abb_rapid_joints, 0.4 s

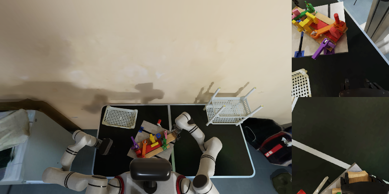R joints 52 93 -109 -75 -123 -99 285, 357 -199 102, 0 0 -100, -90 -44 0, 52. L joints -13 -69 94 105 93 91 271, 243 264 152, 1 -34 -94, -88 44 -17, 43. Camera -12 21 1329, 50 0 -87, 0 -100 0
T_ROB_R: MoveAbsJ [51.8,93.3,-109.3,-74.5,-122.9,-99.0,284.6], vmax, fine, tool0;
T_ROB_R: g_MoveTo 51.8;
T_ROB_L: MoveAbsJ [-12.6,-68.8,94.4,105.3,93.3,91.4,270.8], vmax, fine, tool0;
T_ROB_L: g_MoveTo 43.2;

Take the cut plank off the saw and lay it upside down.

T_ROB_R: MoveAbsJ [51.5,92.0,-108.9,-72.4,-122.7,-98.2,282.1], vmax, fine, tool0;
T_ROB_R: g_MoveTo 10.9;
T_ROB_L: g_MoveTo 42.7;
